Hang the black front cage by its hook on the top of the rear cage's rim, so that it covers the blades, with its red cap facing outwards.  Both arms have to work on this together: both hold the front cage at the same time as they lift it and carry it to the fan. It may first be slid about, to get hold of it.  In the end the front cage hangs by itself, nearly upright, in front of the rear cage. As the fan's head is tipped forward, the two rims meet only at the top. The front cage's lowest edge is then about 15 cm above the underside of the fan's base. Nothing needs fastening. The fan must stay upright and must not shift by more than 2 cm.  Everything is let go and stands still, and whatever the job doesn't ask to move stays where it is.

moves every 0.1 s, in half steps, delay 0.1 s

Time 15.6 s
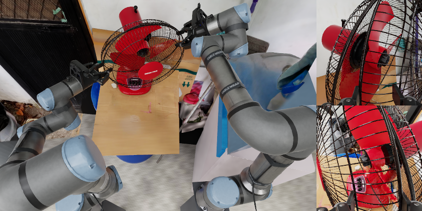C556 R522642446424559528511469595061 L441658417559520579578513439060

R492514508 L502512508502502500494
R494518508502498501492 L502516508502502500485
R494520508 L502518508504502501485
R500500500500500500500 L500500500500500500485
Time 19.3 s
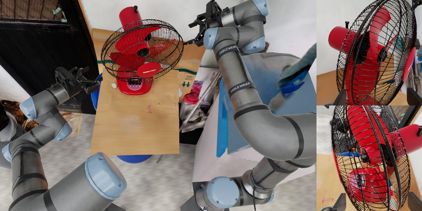C556 R535633442424559528511468594088 L431656404559519578578514438087

hold
hold
hold
hold
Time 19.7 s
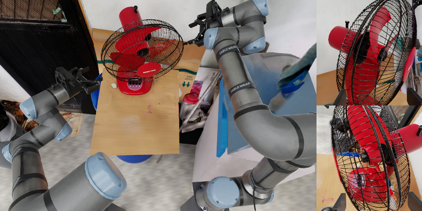C556 R535633442424559528511468594088 L431656404559519579578513438087

hold
hold
hold
hold
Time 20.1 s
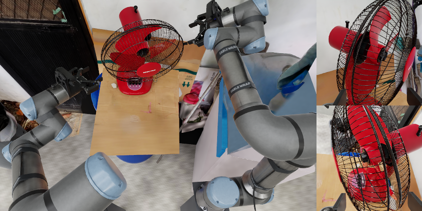C556 R535633442424559528511468594088 L431656404559519579578513439087

done
